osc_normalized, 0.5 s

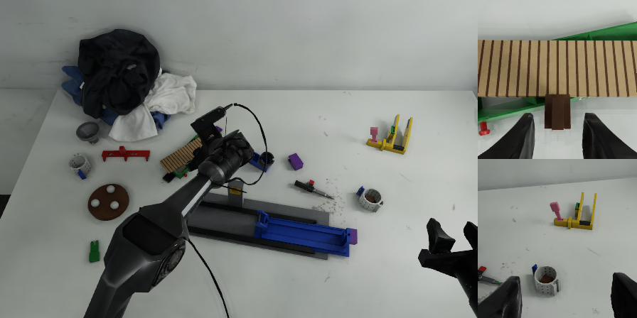R 235 -324 263, 91 -11 -41, -12 -99 1, 50. L 533 115 65, 51 39 -77, 63 -78 1, 28. Camera 18 25 774, 57 0 -82, 0 -100 0

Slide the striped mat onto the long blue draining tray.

[0.000, 0.000, 0.000, 0.000, 0.000, 0.000, -0.02, 0.057, 0.050, -0.100, 0.004, 0.002, -0.001, 0.44]
